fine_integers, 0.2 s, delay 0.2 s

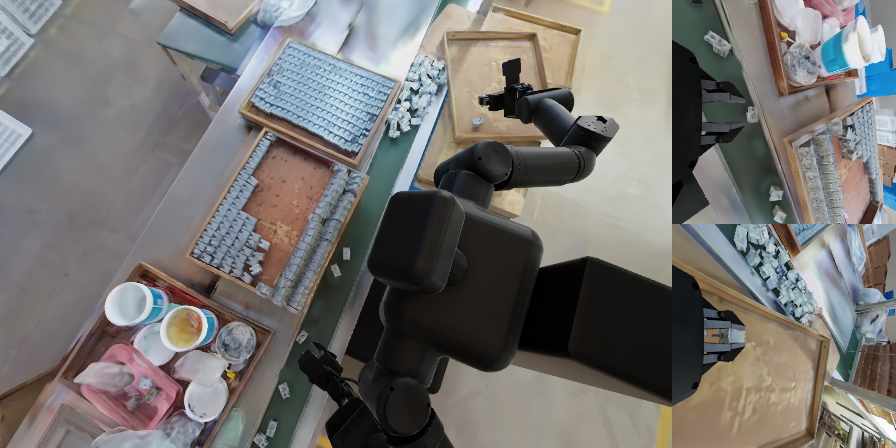R -53 -787 76, 42 -50 -76, -77 -64 0, 21. L 166 267 75, 60 -20 -77, -33 -94 -1, 32. Camera 136 148 1101, 11 -25 -96, -91 -40 0
-5348,-78716,7558,24450,-11380,9107,2149,16561,26726,7526,28191,-4793,10176,3197

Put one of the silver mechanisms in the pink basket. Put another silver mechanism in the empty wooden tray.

-3979,-80134,2416,24568,-11434,8888,1,20767,24369,3856,28107,-4612,10312,2746
